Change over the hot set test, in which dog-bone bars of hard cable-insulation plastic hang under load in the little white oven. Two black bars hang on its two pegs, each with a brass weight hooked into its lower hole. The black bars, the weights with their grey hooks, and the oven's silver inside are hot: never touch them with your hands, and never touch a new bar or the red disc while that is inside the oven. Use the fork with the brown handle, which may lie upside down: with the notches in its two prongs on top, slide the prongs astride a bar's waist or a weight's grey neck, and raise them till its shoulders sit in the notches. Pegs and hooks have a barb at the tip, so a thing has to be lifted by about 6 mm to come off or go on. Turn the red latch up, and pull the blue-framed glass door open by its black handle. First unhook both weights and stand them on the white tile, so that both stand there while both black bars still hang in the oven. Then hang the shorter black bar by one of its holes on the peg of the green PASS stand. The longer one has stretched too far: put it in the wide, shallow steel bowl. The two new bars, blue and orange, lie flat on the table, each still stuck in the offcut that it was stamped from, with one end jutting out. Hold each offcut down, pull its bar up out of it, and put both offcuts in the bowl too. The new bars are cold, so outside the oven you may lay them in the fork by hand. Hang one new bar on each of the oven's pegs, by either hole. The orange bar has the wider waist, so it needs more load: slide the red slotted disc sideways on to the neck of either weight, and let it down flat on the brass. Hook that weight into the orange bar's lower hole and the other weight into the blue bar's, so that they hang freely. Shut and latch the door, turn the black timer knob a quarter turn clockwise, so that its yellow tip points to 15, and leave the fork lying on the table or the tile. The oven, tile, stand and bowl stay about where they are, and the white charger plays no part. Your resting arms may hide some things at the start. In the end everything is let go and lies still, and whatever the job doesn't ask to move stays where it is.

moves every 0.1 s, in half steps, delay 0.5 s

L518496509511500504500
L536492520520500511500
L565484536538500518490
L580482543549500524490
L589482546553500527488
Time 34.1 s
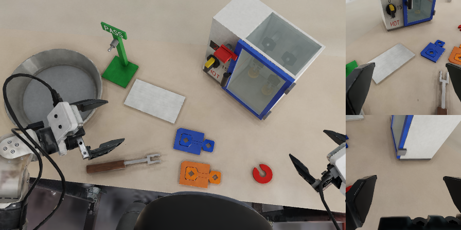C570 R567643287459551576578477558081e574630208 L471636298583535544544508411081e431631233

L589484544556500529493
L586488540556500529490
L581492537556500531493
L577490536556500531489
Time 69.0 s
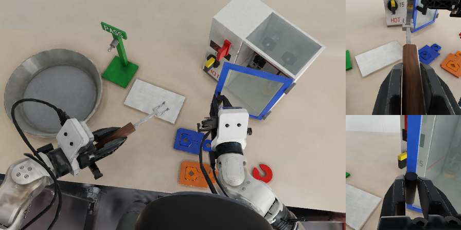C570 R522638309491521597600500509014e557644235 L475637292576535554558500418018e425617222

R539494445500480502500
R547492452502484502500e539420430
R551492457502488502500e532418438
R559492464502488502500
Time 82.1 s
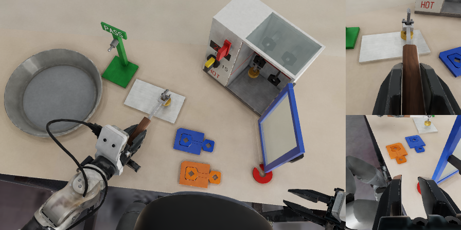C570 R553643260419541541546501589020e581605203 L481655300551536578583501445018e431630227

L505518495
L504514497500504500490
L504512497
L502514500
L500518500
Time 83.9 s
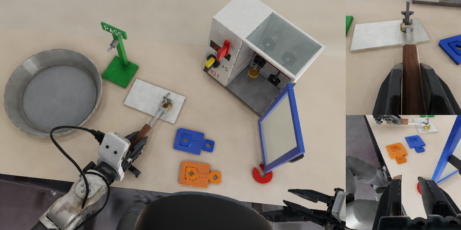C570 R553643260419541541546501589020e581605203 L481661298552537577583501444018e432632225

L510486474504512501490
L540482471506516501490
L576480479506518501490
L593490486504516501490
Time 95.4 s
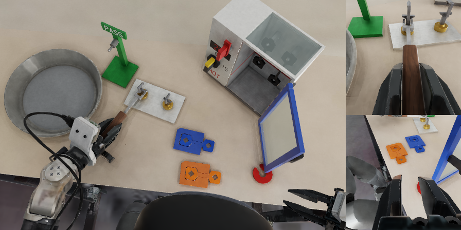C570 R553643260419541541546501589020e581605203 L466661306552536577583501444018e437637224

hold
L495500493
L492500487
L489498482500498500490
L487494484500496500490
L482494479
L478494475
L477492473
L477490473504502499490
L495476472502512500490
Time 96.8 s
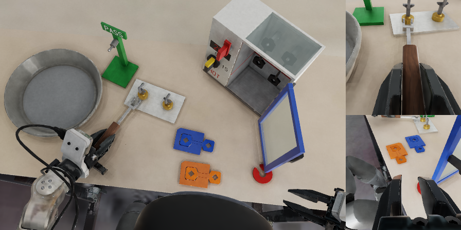C570 R553643260419541541546501589020e581605203 L462662299551538577583500445018e437634218

L588438483492538499490
L593450498491528497490
L593460509491520497490
L603472521491510495490
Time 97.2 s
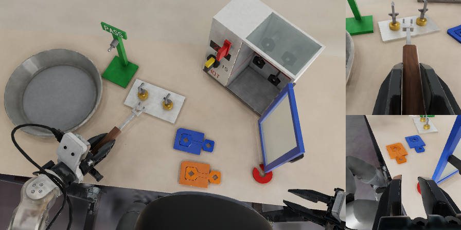C570 R553643260419541541546501589020e581605203 L466655294561538569574502433018e434629217

L609478530489504496490
L617480541489496498490
L616486547488490500490
L610488550490484504490
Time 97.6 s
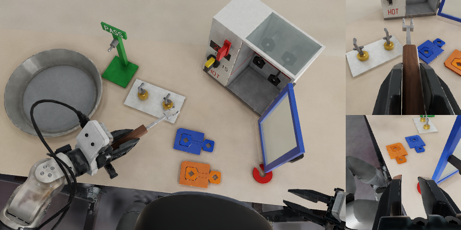C570 R553643260419541541546501589020e581605203 L480644293574540554558502419018e428626226

L602490554493480507490
L581496545495480509490
L562504540495480509490
L540510530497482507490
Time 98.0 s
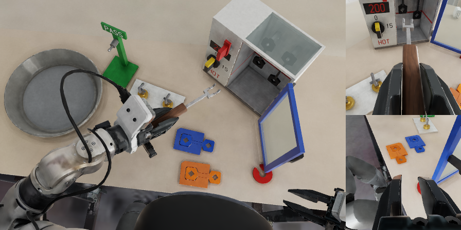C570 R553643260419541541546501589020e581605203 L503633302578533553556501417018e435630252

L531504525499484504490
L515500516500490502490
L506494513502494500490
L499494508
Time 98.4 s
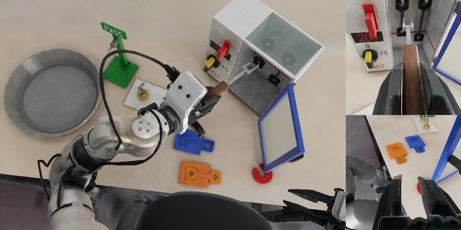C570 R553643260419541541546501589020e581605203 L521629311572534560564500423018e454632271

L501492506
L501492504
L501494504
L501494504
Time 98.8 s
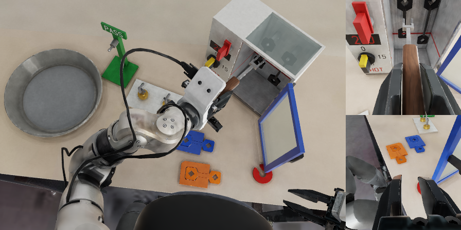C570 R553643260419541541546501589020e581605203 L526631313567538564569500427018e461632274

L501496504
hold
hold
hold
hold
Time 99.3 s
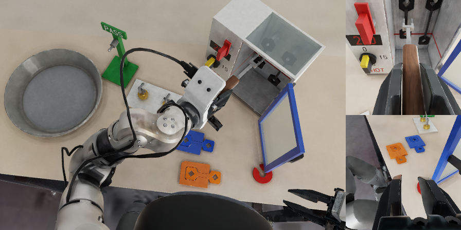C570 R553643260419541541546501589020e581605203 L526630314567537565569501428018e461632274

L509500503
L515502508500496500490
L511502506
L509502507
L506502511
L510500512
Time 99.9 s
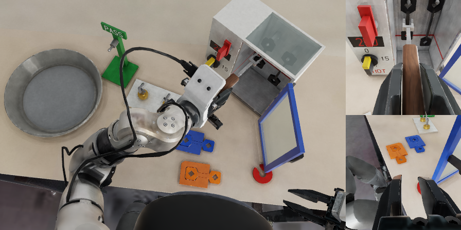C570 R553643260419541541546501589020e581605203 L526630314566537565570501429018e461631274

L512500510
L514500508500498500490
L512502510
L507502507
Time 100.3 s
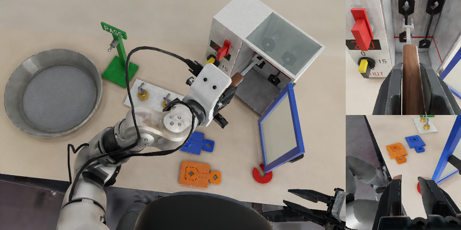C570 R553643260419541541546501589020e581605203 L528630315565537566571501429018e464631275

L503500504
hold
hold
L502490500
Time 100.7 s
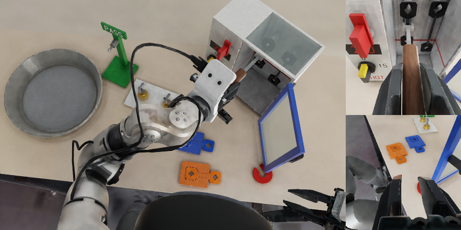C570 R553643260419541541546501589020e581605203 L530630317565537567572501430018e465630275

L502482500
L502478498
L500476498
L500484498
L498494500
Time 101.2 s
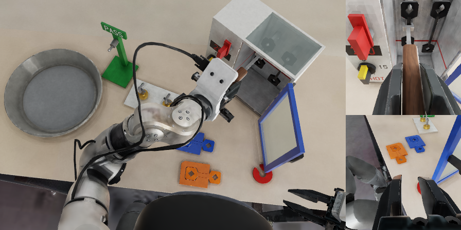C570 R553643260419541541546501589020e581605203 L531630318564537568572502431018e466630276

L498498500
hold
hold
L495500495
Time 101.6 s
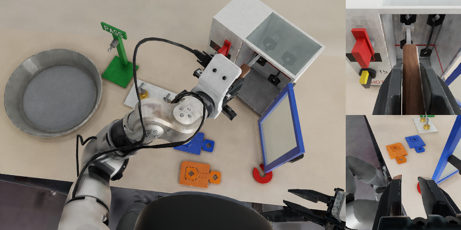C570 R553643260419541541546501589020e581605203 L531626318564536567572502430018e467628277

L490500491
L488500488
L485500486
L487500486
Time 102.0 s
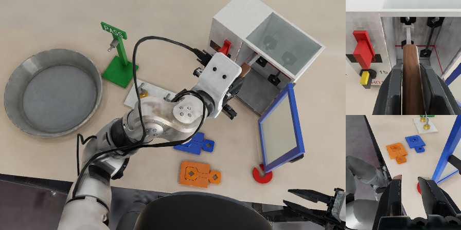C570 R553643260419541541546501589020e581605203 L531626318564536567572502430018e467628277

L487502486
L483502485
L479504481
L473504470498502500490
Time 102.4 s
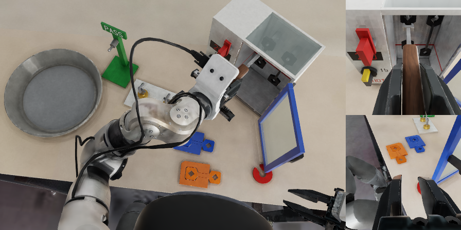C570 R553643260419541541546501589020e581605203 L530626317564536567572502430018e467628277

L469506461498504500490
L468512457498516500490
L472518454500526500490
L467516461500528500490
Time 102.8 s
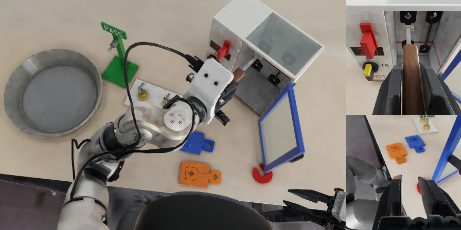C570 R553643260419541541546501589020e581605203 L527625315564536567572502430018e465630276

L464510468502526500490
L448500480502518500490
L437496486502512500490
L419486500502502500490
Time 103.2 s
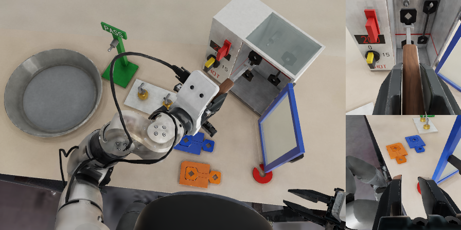C570 R553643260419541541546501589020e581605203 L522627309567537564569501427018e459631273

L408480508
L388474519502486498490
L371470528502478498490
L361474532502472498490
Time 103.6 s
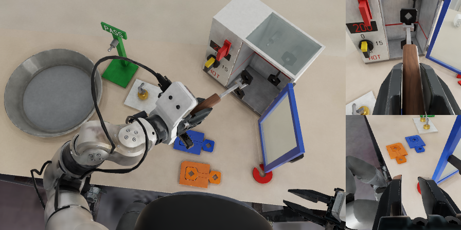C570 R553643260419541541546501589020e581605203 L516629304576538554558501418018e450632268

L358478534504468497490
L363492529506466497490
L366500525506466499490
L375514517506470501490
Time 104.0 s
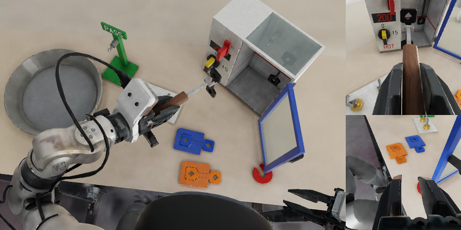C570 R553643260419541541546501589020e581605203 L497627304574538555559500419018e436629258

L380526510504472501490
L397534503504476501490
L412534497505480503490
L437532499503486504490
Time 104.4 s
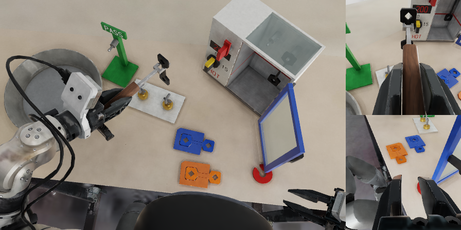C570 R553643260419541541546501589020e581605203 L474626308565538566572498431018e429627245

L452532502501488504490
L476530514501488504490
L493536519496488503490
L504532522496490503490
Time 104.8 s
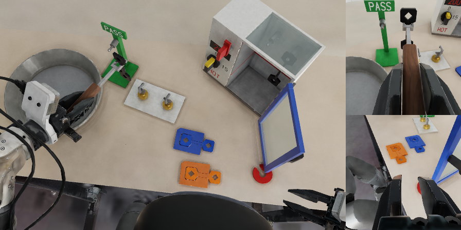C570 R553643260419541541546501589020e581605203 L456632309554536576582497443018e429628234

L503530520496490503490
L500524510496494503490
L498516502
L496510499
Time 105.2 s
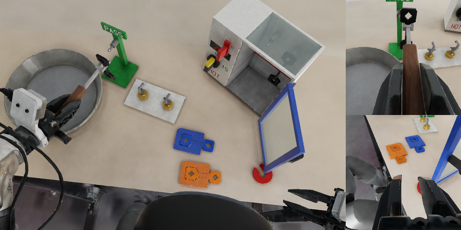C570 R553643260419541541546501589020e581605203 L449635310549535580585499448018e430630231

L497506496
L495506497
L497504496
L497504496
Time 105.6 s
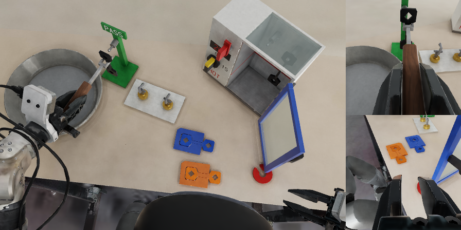C570 R553643260419541541546501589020e581605203 L450639314545535582588499452018e432632233

L498502498
hold
hold
hold
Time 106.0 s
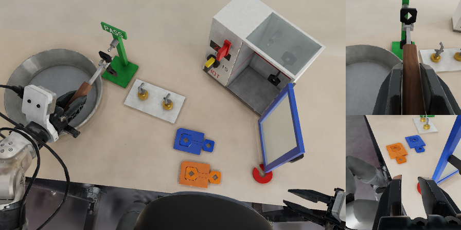C570 R553643260419541541546501589020e581605203 L450640314545536582588499453018e432632233

hold
L501500506
L504500511500498502490
L505500515
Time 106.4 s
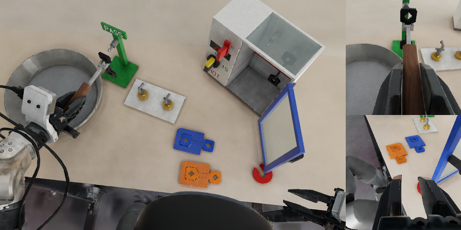C570 R553643260419541541546501589020e581605203 L450640314544537582588499453018e431632233

L504502510
L501502504
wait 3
L501502504
L501502508
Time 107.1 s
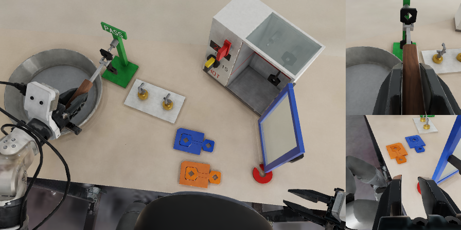C570 R553643260419541541546501589020e581605203 L451640315543537582588500453018e431632235

L503502508500498500490
L503502508
L505500507
L507500507
L505500505
hold
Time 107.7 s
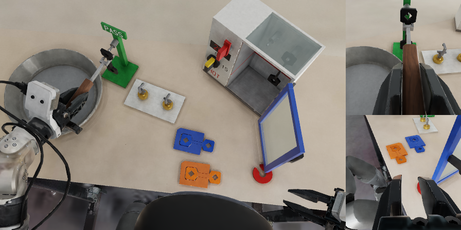C570 R553643260419541541546501589020e581605203 L451640316543537582588500453018e431632235

hold
hold
hold
L502498502500496498490
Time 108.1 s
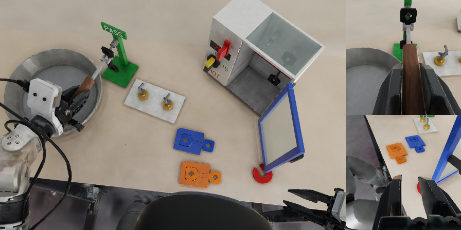C570 R553643260419541541546501589020e581605203 L451640317543537583589500454018e432632236

L504498501
L506498499
L504496499
L502498500
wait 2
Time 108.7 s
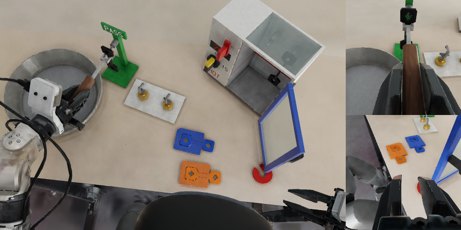C570 R553643260419541541546501589020e581605203 L451640318541537583590500455018e432632237

hold
hold
hold
hold
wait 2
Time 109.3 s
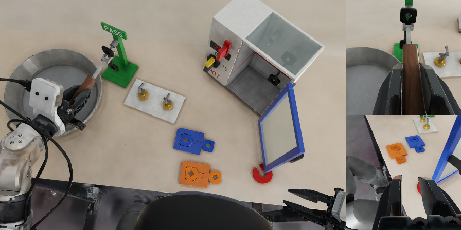C570 R553643260419541541546501589020e581605203 L452640318541537583590500456018e432633237

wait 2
L502500502
L505500505
L505500507
L508502509
L508502509498498502490
L508502509
L505502505
L504502501
hold
